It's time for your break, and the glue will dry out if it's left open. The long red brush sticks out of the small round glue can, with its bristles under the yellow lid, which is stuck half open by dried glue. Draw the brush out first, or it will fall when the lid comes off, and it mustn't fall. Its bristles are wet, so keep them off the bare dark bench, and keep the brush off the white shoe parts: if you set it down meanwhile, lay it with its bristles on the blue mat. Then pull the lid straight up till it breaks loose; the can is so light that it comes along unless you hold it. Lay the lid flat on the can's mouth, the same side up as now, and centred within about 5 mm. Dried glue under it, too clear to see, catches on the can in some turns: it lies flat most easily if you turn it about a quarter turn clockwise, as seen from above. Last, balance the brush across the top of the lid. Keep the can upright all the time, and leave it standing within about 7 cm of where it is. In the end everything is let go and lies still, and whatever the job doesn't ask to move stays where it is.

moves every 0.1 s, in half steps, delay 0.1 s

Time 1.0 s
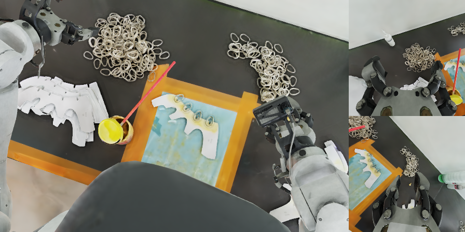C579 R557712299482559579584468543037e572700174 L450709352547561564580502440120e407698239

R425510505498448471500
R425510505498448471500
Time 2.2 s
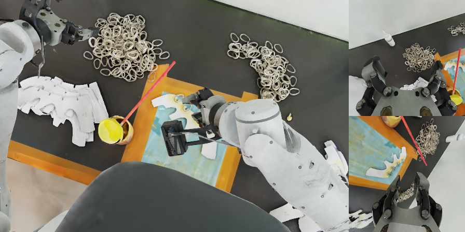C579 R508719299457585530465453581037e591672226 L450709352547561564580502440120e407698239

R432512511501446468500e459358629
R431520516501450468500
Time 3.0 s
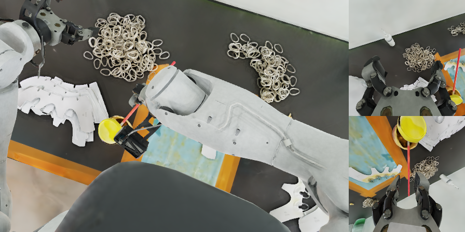C579 R484729303469594514426467559037e569647254 L450709352547561564580502440120e407698239

R496506501e492482507
R505500502
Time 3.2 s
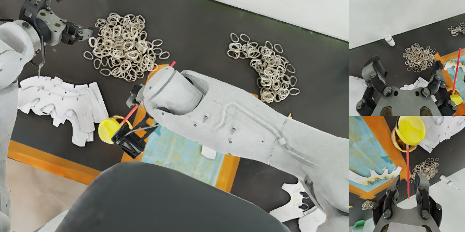C579 R483730302468594514426467559037e568646254 L450709352547561564580502440120e407698239

R503500503
hold
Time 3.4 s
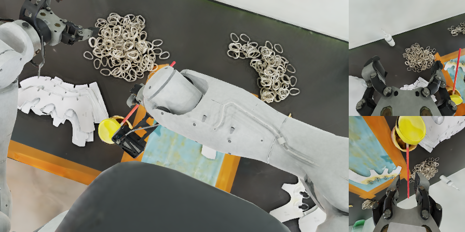C579 R483730303469594514426467559037e567645255 L450709352547561564580502440120e407698239

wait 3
R498510505
R494522508500498500500
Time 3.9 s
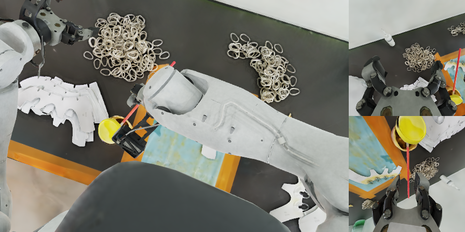C579 R484730303469594514426467559037e567645255 L450709352547561564580502440120e407698239

R490534508e470488511
R487540507e464484513
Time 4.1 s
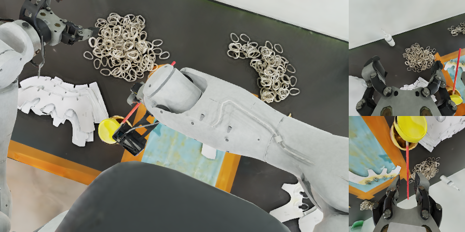C579 R482734304468594514426466558037e564645256 L450709352547561564580502440120e407698239

R494532508
R496524506
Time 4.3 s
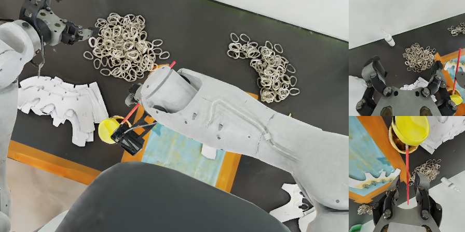C579 R482736305469594514426467558037e562644256 L450709352547561564580502440120e407698239

R494514500
R497506497e491492503
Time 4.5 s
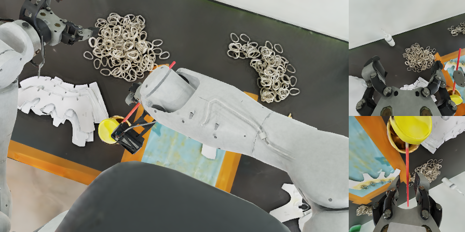C579 R481738305469594514426467558037e561644257 L450709352547561564580502440120e407698239

Re492488503
hold
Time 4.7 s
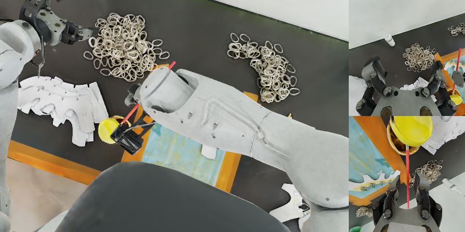C579 R481739305469594514426467558037e560644257 L450709352547561564580502440120e407698239

hold
hold
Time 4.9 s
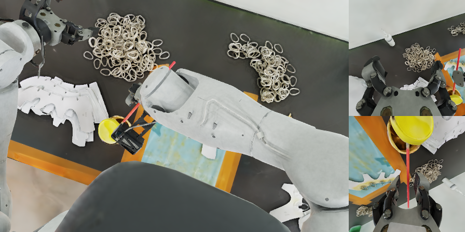C579 R482739305469594514426467558037e560643257 L450709352547561564580502440120e407698239

hold
R497500499500498500463
R497500499500498500463
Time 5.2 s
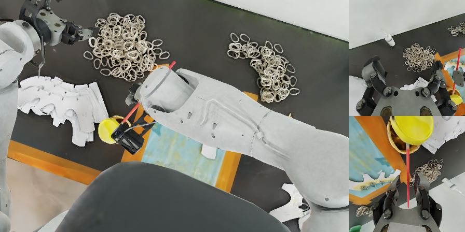C579 R481739305469594514426467558030e560643257 L450709352547561564580502440120e407698239

R500500500502500499477
hold
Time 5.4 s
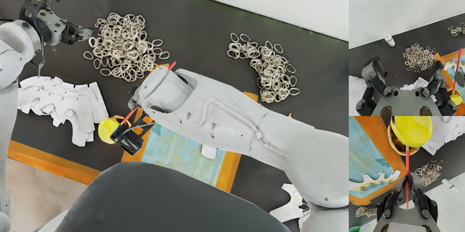C579 R481739305469594514425467558005e560643257 L450709352547561564580502440120e407698239

hold
hold
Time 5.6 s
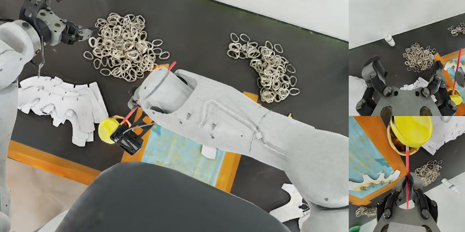C579 R481739305469594514425467558005e560643257 L450709352547561564580502440120e407698239

R510496511
R518492521
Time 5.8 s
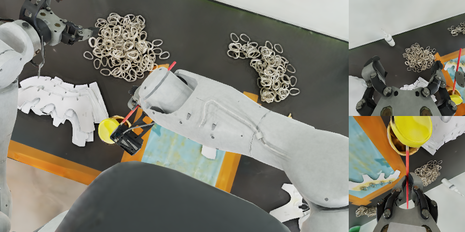C579 R481739305469594514425467557005e560643257 L450709352547561564580502440120e407698239

R532486535
R538482542e495468504
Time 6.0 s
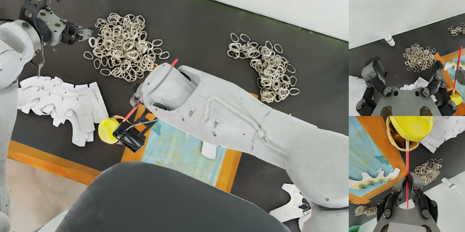C579 R483737308468594514425467557005e560641257 L450709352547561564580502440120e407698239

R546476554e493460505
R554470564
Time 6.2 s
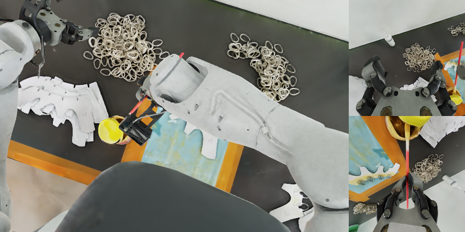C579 R487736311468594513425467558005e560639257 L450709352547561564580502440120e407698239

R563476539497512499496
R569486510492524501496
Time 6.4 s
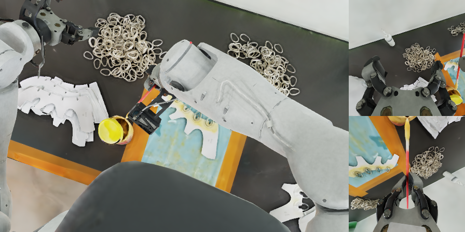C579 R494733318469594514427467560005e562636257 L450709352547561564580502440120e407698239

R574502457482540504496
R574510421479552505496e589492464
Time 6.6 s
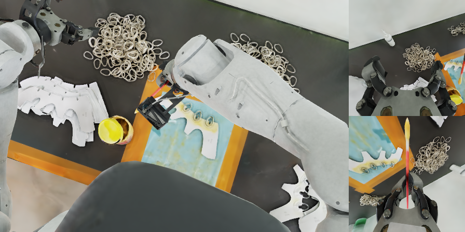C579 R502732315471595513437470572005e569635255 L450709352547561564580502440120e407698239

R561522391475554507496e587494459
R554526383474554505496
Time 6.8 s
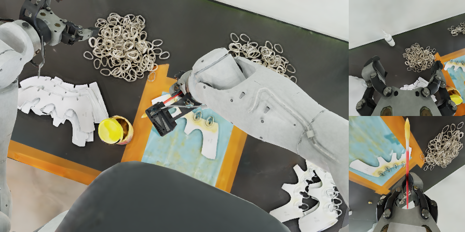C579 R507734307470595512450474583005e575635252 L450709352547561564580502440120e407698239

R534530374476552504496
R515534368476550504496
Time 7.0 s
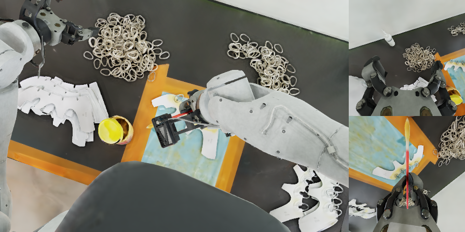C579 R513737294471595510474482595005e584635246 L450709352547561564580502440120e407698239

R501538360474548505496
R502540361476546504496e553556447
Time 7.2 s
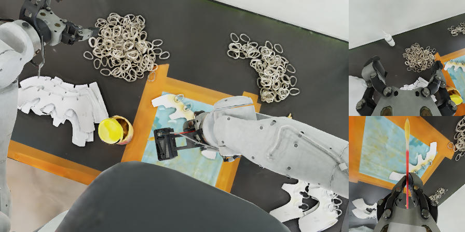C579 R514741280471595507492490599005e590638242 L450709352547561564580502440120e407698239

R499546384480536505496e541564454
R495552406484528508496
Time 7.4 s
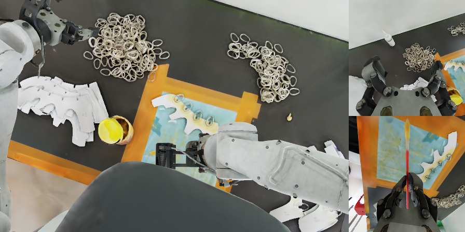C579 R514745268470595505506496600005e594644238 L450709352547561564580502440120e407698239

R497552450492516503496
R498550477
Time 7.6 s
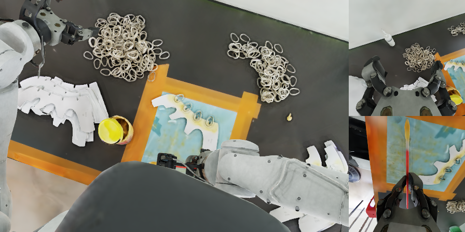C579 R514751263470595504513500599005e595648236 L450709352547561564580502440120e407698239

R496538495
R499530498
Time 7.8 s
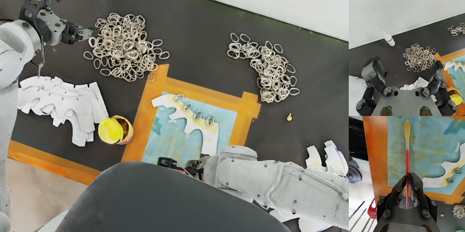C579 R514753262470595504513500599005e595650236 L450709352547561564580502440120e407698239

R499516498
R499506498
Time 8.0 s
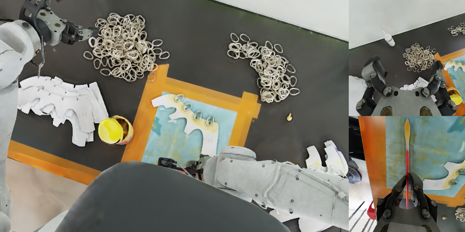C579 R514756262470595504513500599005e594651236 L450709352547561564580502440120e407698239

hold
hold
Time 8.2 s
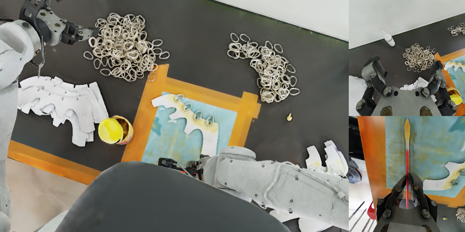C579 R514756262470595504513500599005e594652236 L450709352547561564580502440120e407698239

R497504499
R498508501
R500510500
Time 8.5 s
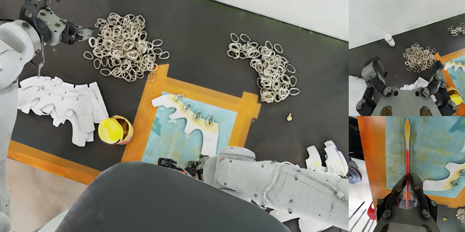C579 R514757262470595504513500599005e594652236 L450709352547561564580502440120e407698239

R500510500
R499510498
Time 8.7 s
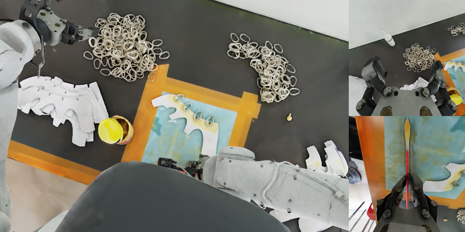C579 R514758262470595504513500599005e593652236 L450709352547561564580502440120e407698239

R499510498
R502512499
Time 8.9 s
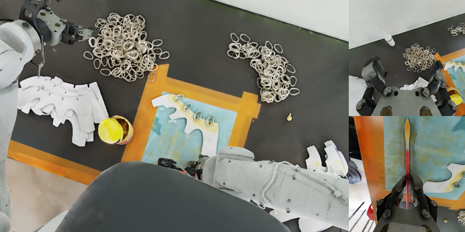C579 R514759262470595504513500599005e593653236 L450709352547561564580502440120e407698239

R500512500
R499504498
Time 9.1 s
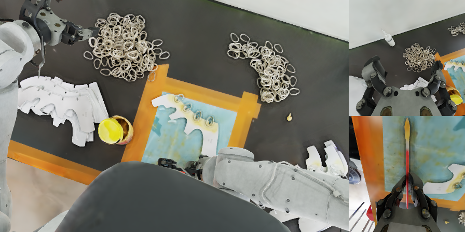C579 R514759262469595504513500599005e593653236 L450709352547561564580502440120e407698239

R500500500
hold
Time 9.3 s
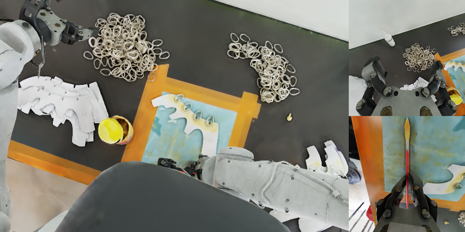C579 R513759262469595504513500599005e593654236 L450709352547561564580502440120e407698239

R500498500
hold
R502496499500500500540 L502504487501502502468
R502494499500500500540 L502508476501506502468
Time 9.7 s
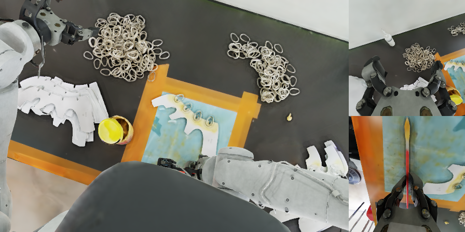C579 R513759263469595504513500599009e593653236 L450709352547561564580502440115e407698239

R499480503500500500540 L505518443503512503479
R495468504500500500540 L507526417505516507500
